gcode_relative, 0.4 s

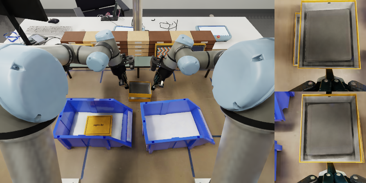R 561 -90 82, -13 41 -90, 99 2 -14, 0. L 561 57 92, -13 -27 -95, -99 -2 14, 0. Camera 0 0 759, 62 0 -78, 0 -100 0

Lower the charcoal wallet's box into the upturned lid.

T1 G91 G1 X0.9 Y-0.3 Z1.2
T2 G91 G1 X0.5 Y0.4 Z1.0
